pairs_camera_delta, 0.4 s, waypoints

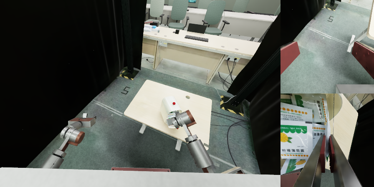R 312 195 892, 40 12 91, 88 -32 -35, 4. L -412 199 930, 1 -6 100, 100 0 -1, 84. Base. Camera 978, 0 -68 -73

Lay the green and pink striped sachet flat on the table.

R: position x=-5 y=-28 z=-51 rotation rx=+0.5 ry=-0.4 rz=-0.7 grip=-4 | L: position x=+0 y=+0 z=+0 rotation rx=+0.0 ry=+0.1 rz=+0.1 | base forward=+0 left=+0 turn_left=+0.0
